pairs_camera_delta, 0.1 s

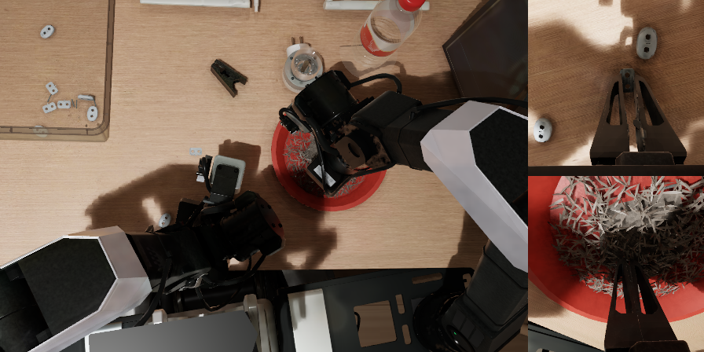R 102 -18 844, -10 13 99, 71 -69 16, 0. L -63 42 830, 3 -32 95, 97 23 4, 8. Camera 850, 8 -11 -99

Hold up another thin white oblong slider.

R: position x=+0 y=+0 z=+0 rotation rx=+0.0 ry=+0.0 rz=+0.0 | L: position x=-3 y=+2 z=+5 rotation rx=-0.6 ry=-0.6 rz=+0.1 grip=+14
